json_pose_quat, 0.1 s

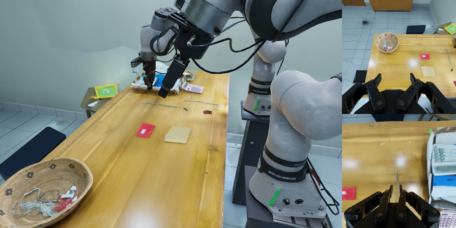R 627 -255 109, 3 -1 -100, -3 -100 1, 26. L 345 365 386, 46 0 -89, 2 -100 1, 89. Camera 203 850 603, 22 -84 -50, -97 -25 0
{"right": {"position": [0.627, -0.255, 0.109], "rotation": [0.003, 1.000, -0.016, 0.014], "gripper": 0.026}, "left": {"position": [0.345, 0.365, 0.386], "rotation": [0.004, 0.971, 0.011, 0.239], "gripper": 0.089}}

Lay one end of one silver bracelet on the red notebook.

{"right": {"position": [0.652, -0.245, 0.099], "rotation": [-0.001, 1.000, -0.025, -0.002]}}
